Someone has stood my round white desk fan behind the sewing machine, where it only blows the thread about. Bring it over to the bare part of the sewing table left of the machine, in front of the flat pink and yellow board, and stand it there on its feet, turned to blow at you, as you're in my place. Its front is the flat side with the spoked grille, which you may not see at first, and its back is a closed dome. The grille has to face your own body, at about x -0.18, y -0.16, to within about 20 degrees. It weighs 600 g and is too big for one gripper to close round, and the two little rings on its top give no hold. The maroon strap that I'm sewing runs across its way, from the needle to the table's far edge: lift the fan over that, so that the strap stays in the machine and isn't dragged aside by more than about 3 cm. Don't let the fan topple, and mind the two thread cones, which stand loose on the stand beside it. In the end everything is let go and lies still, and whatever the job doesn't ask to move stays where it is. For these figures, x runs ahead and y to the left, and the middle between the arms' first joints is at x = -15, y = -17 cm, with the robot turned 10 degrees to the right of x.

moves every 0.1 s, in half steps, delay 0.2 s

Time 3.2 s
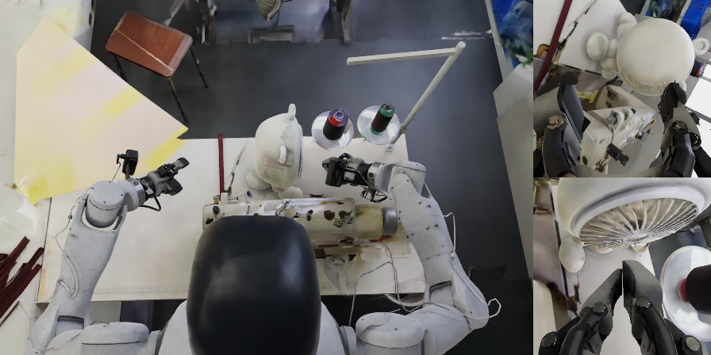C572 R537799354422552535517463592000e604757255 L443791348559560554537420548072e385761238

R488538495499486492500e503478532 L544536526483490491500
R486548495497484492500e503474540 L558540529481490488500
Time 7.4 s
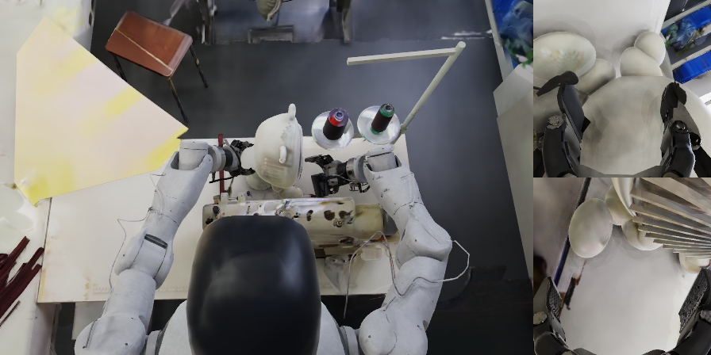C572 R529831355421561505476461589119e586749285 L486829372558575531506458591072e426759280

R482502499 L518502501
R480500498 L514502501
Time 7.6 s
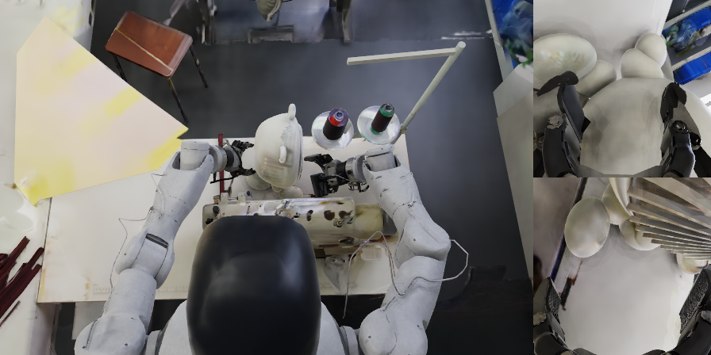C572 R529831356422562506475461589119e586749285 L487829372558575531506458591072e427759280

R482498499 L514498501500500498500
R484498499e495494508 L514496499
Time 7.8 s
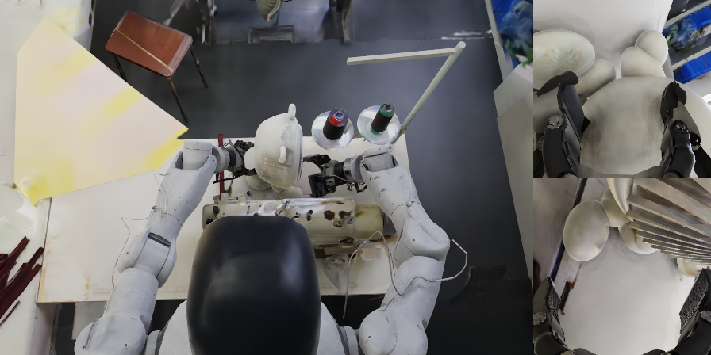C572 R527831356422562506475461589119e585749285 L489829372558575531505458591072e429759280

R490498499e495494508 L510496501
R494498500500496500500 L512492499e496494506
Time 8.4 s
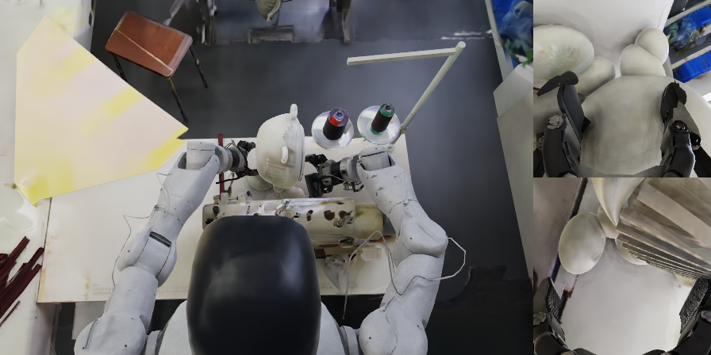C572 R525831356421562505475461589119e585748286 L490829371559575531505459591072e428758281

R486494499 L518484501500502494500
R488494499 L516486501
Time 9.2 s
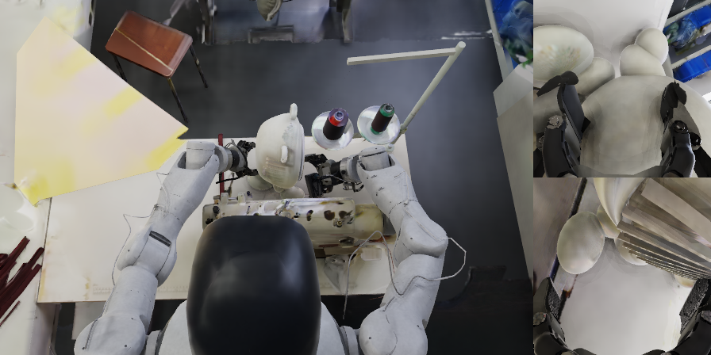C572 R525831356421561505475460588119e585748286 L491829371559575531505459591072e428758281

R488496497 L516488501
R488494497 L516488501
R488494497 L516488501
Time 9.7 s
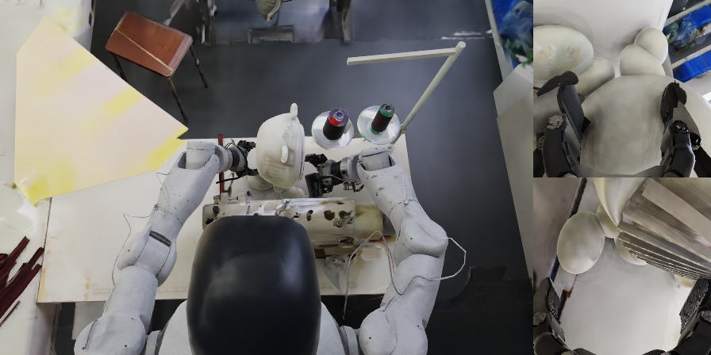C572 R525831356421561505475460588120e585748286 L491829371559575531505459591072e428758281

R484492499 L520484502
R482488499 L526480500
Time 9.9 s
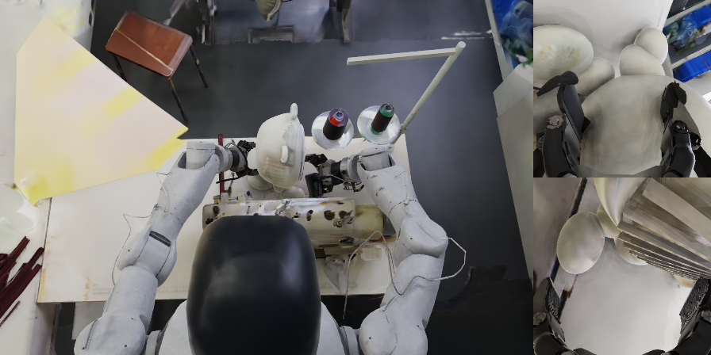C572 R525831356421561505475460588120e585748286 L491829372559575531505459591072e428758281

R478482496 L522476500
R472478496 L516470499502502494500
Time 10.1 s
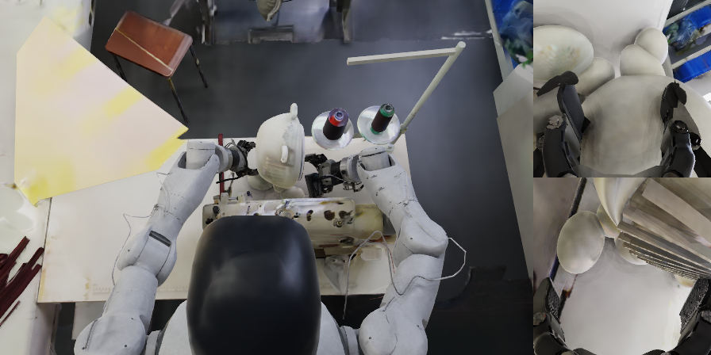C572 R525831356421562505475460588120e585748286 L490829372558575531505459591072e428758281

R454472494 L498466498503502492500
R442470495 L488464497501502492500
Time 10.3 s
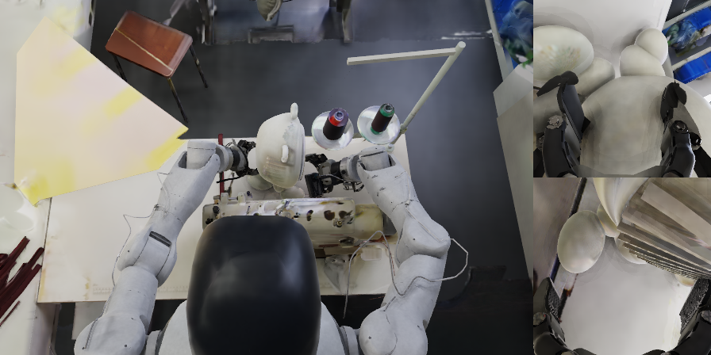C572 R525830356422562506475461589120e586748286 L490828371558576531505459591072e427758281

R448474494500496506500 L494470498500502494500e470496500
R458476497502496504500 L502472500502504494500e473490506
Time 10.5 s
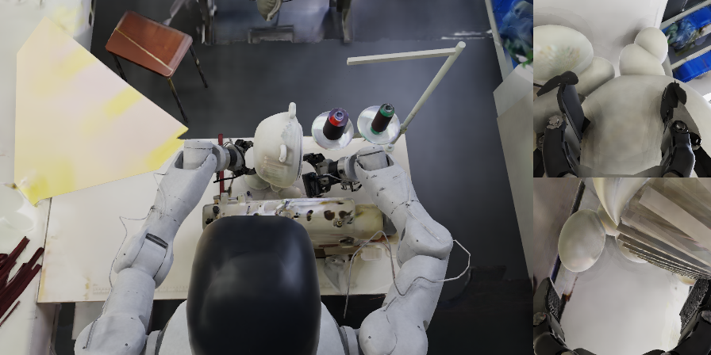C572 R521828355422562506475461589120e587748285 L486826371558575531505459591072e424759280

R458480497 L502472502504506496500
R460476499504498504500 L504470504502504494500
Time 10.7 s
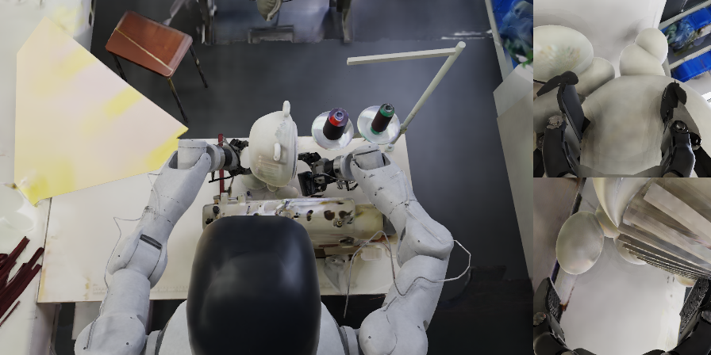C572 R519827355422562506475461588120e587747286 L484825371558575531505459591072e421758280

R464480499 L508472503501504492500
R468482497 L512474501501504492500
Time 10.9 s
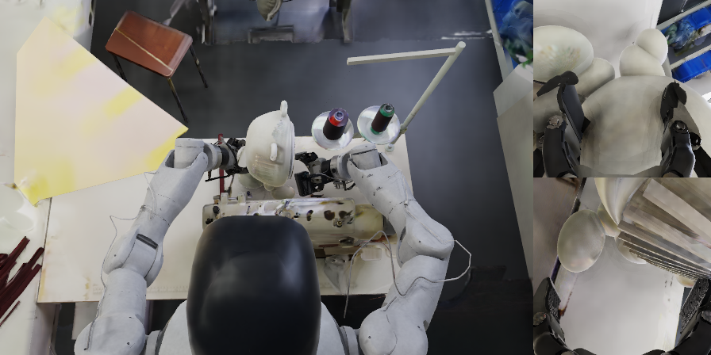C572 R517826356422563506475460588120e587747285 L482824372558575531505459591072e419758280

R472484498502498502500 L514476501500504494500
R470486500504498500500 L512478503500504494500e485484513
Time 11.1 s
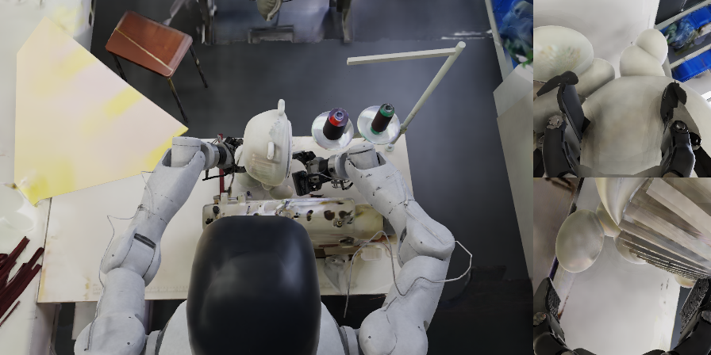C572 R515825356422562507475459588120e587747285 L481823372559575531505459591072e419757280

R470484500 L514476505502506494500e483480515
R470484498504498502500 L512478505502506496500
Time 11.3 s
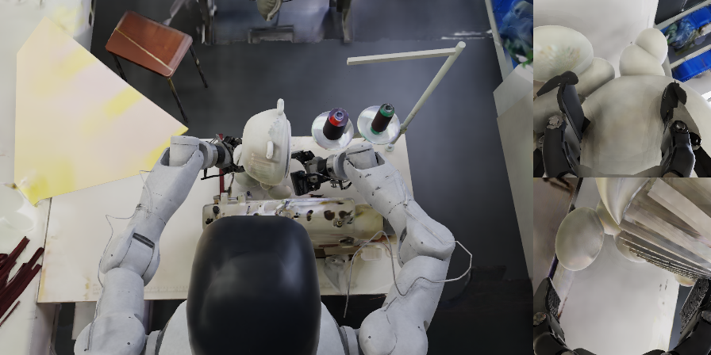C572 R515824357423564508475459588120e588747285 L480822372559575530505459591072e417756281

R474486498 L516482501502504494500
R476486496502496506500e500492506 L520484498500504494500
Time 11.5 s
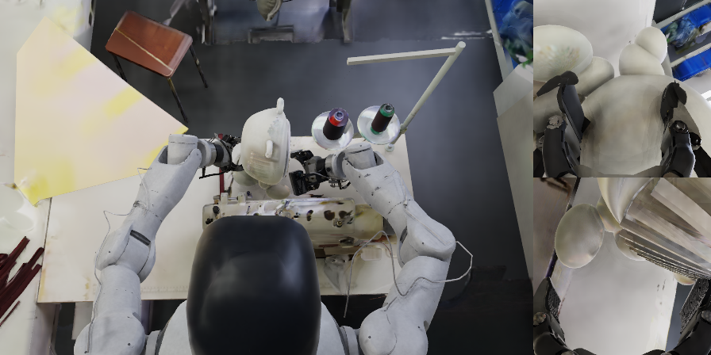C572 R514824357424564509475458587120e588747285 L479821373559575530507458591072e416755282

R480490494e497492508 L522484498500504494500
R482492497 L524484498500502494500
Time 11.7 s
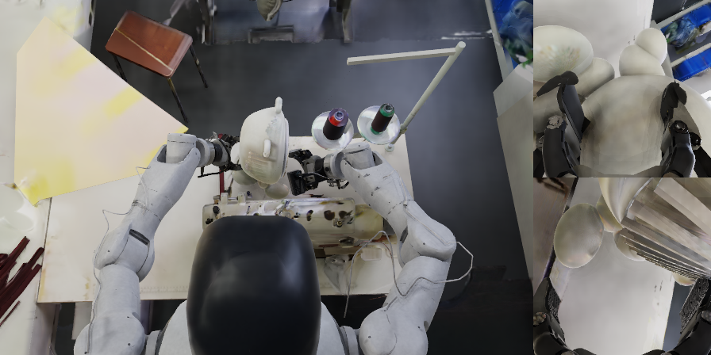C572 R513823357423563509475457587120e588747285 L479821373559575530507458591072e415754282

R482492497 L524484498500502494500
R482492497 L524484498500502494500
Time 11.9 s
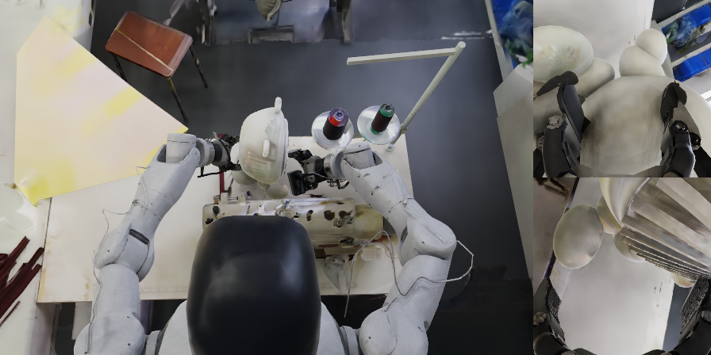C572 R513823357423563509475457587120e588746286 L479821373559575530507459591072e415754282

R482492497 L524484498500504494500
R482492497 L524484498500504494500
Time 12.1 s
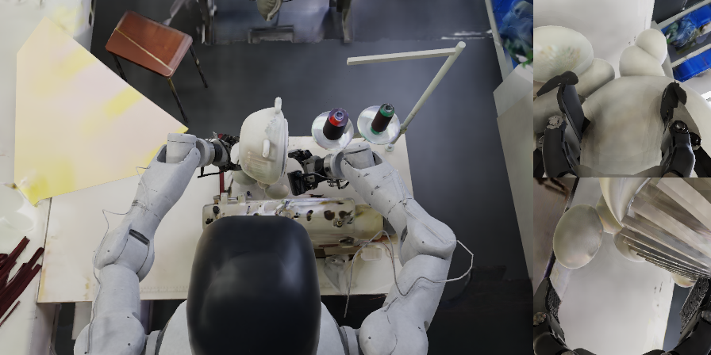C572 R513823357423563509475457587120e588746286 L479821373559575530507459591072e415754282

R482492497 L524484500502502494500
R482492497 L524486500502502494500
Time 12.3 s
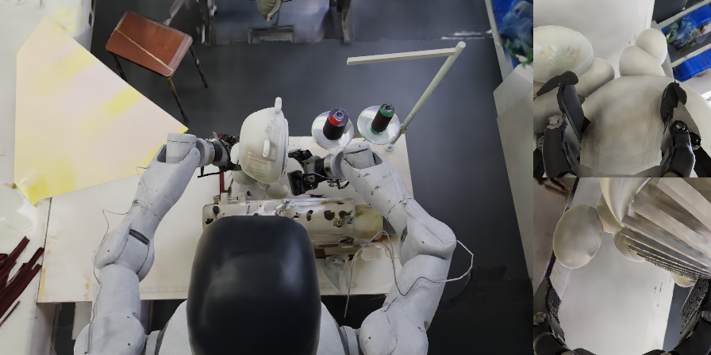C572 R513823357423563509475457587120e588746286 L479821373559575529507459591072e415754282

R482492497 L524486498500502494500
R480492496 L524484498500504494500
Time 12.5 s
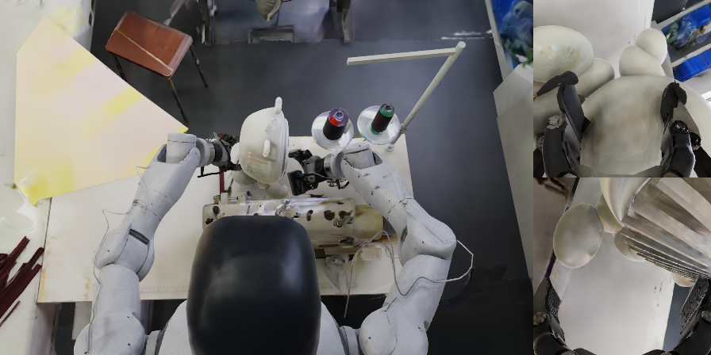C572 R513824357423563509475457587120e588746286 L479821373559575530507459591072e415754282

R480492496 L524484498500504494500
R482490497 L524484500500502494500
R482490497 L524484498500502494500
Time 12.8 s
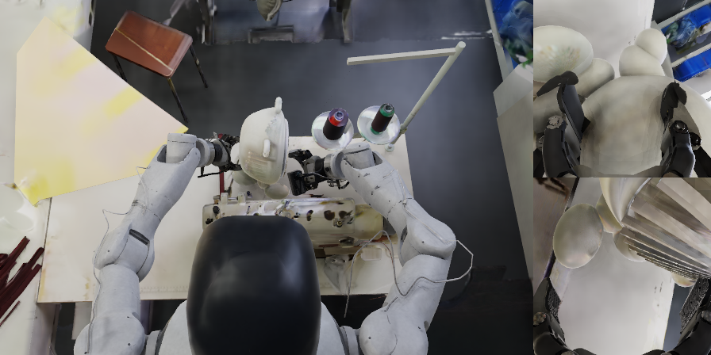C572 R513824357423563509475457587120e588746286 L479821373559575530507459591072e415754282

R482492497 L524484498500502494500
R482492497 L524484498503504492500
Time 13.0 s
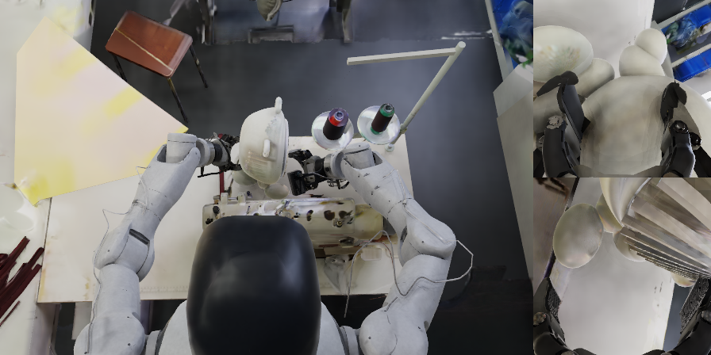C572 R513823357423563509475457587120e588746286 L479821373559575530507459591072e416754282

R482492497 L524484498503504492500
R480492494 L522486498500502494500
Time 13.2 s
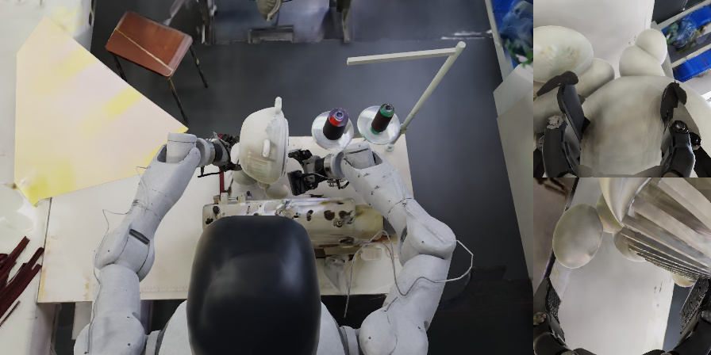C572 R513824357423563509475457587120e588746286 L479821373559575530507459591072e416754282

R480490494 L522488498
R480490494 L522486498
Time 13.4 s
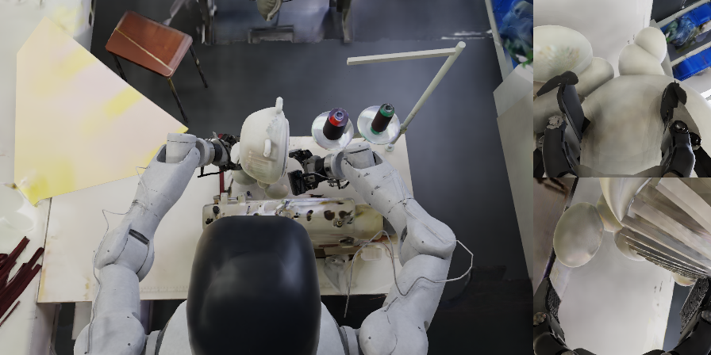C572 R513824357423563509475457587120e588746286 L479821373559575530507458591072e415754282

R482492497 L524486498500504494500
R482492497 L524486498500504494500
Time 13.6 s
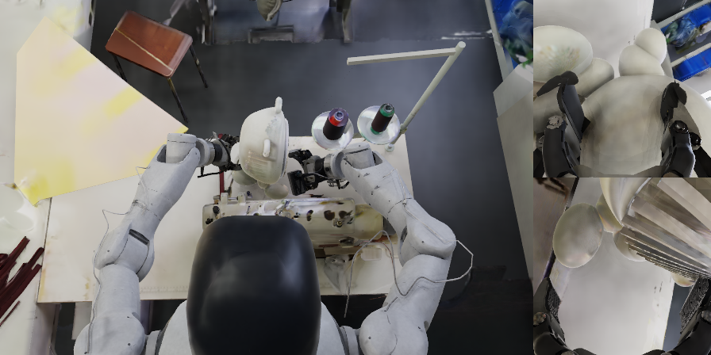C572 R513824357423563509475457587120e588746286 L479821373559575530507459591072e415754282

R482492497 L524484498502502494500
R482492497 L524484498502502494500
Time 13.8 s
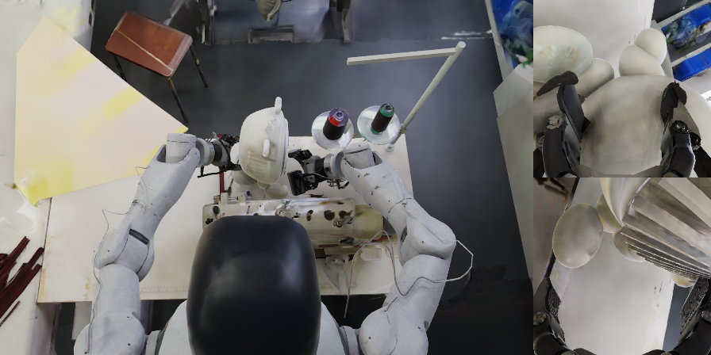C572 R513823357423563509475457587120e588746286 L479821373559575529507459591072e415754282

R482492497 L524484498500504494500
R482492497 L524484498500504494500
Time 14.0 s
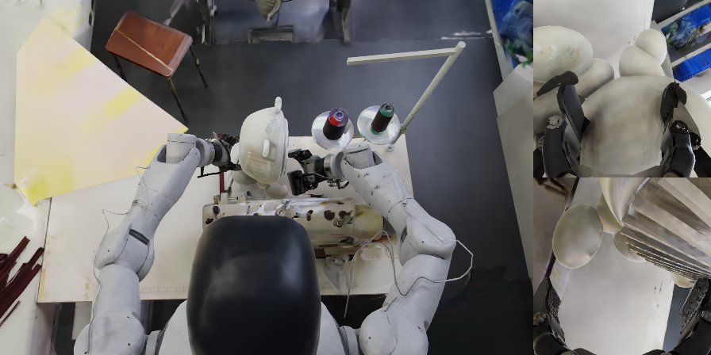C572 R513823357423563509475457587120e588746286 L479821373559575530507458591072e415754282

R482492497 L524484498500502494500
R482492497 L524486498500502494500
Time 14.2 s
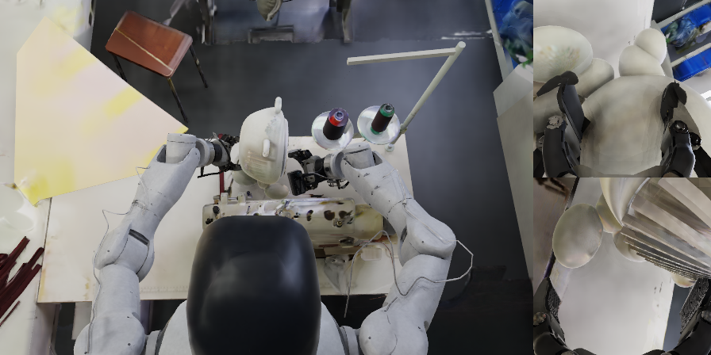C572 R513823357423563509475457587120e588746286 L479821373559575530507459591072e415754282

R482492497 L524486498500502494500
R482492497 L524486498500504494500
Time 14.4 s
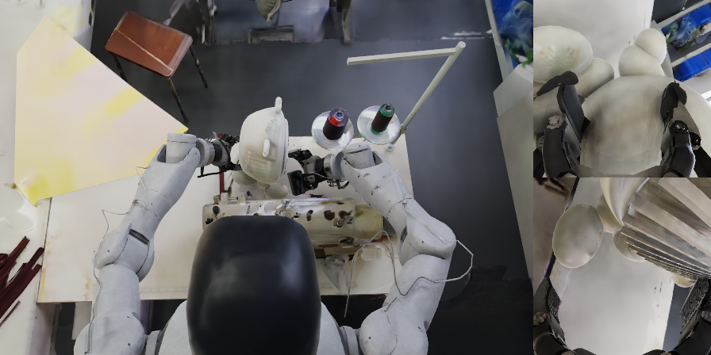C572 R513823357423563509475457587120e588746286 L479821373559575530507459591072e415754282

R476488500504498500500 L520480502500506494500
R468486503508500499500 L513476507502506494500
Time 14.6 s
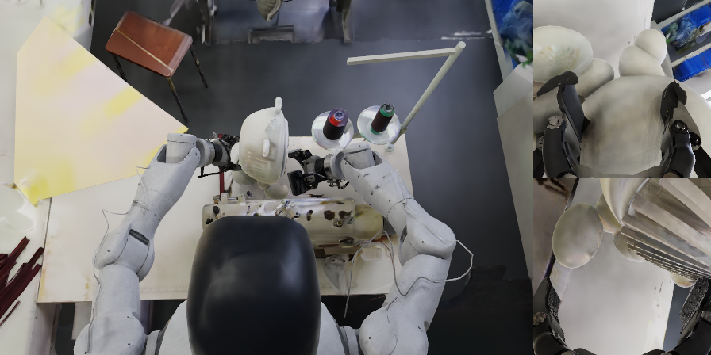C572 R513823357423563509475457587120e588746286 L479821373559575530507459591072e415754282

R455476510512500497500 L503470514502508494500
R447472514514498495500 L493466517500512494500
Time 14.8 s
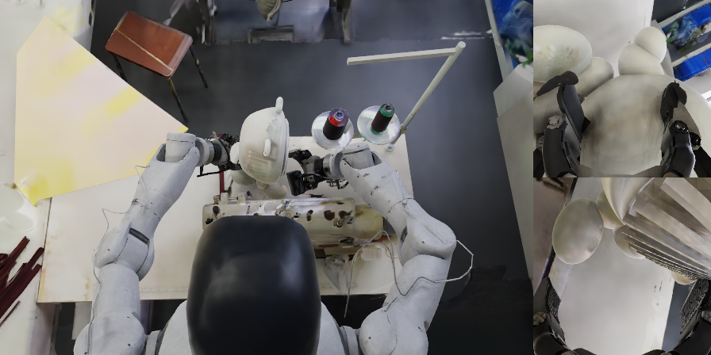C572 R513824358425565511474456586120e588746286 L478821374559575529508459591072e415753283

R431464514514494497500 L476462520500510494500
R416456515512492499500 L460460521500506496500
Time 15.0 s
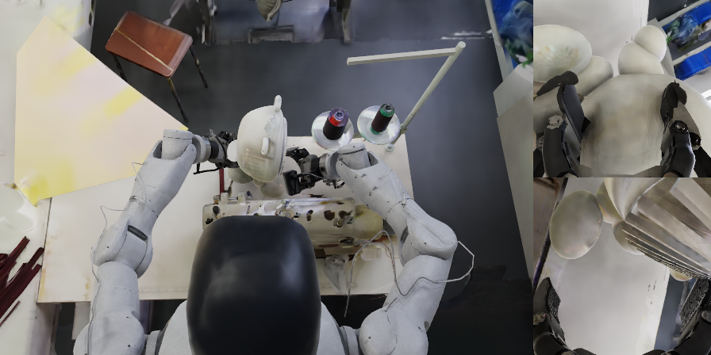C572 R511823359427567514473454585120e588746286 L476819375560575528510458590072e415751285

R421460512508490499500 L467466515500504496500
R421462508504486500500 L465468511502504496500e475470512
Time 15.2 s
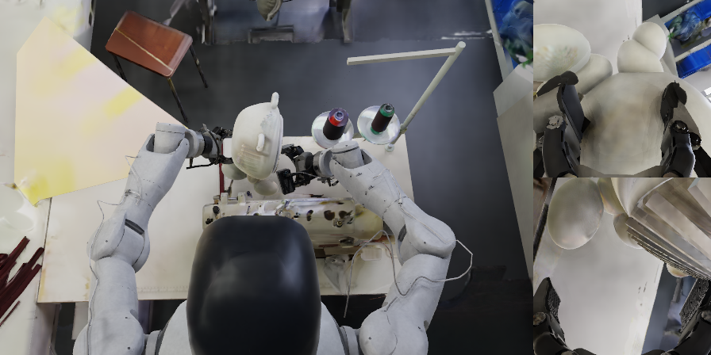C572 R505821362430569517471450582120e586745288 L469816377561575526512459590072e413747287

R419468508504484500500 L461466509502504494500e469470510
R421470506504486502500 L465468509502504494500
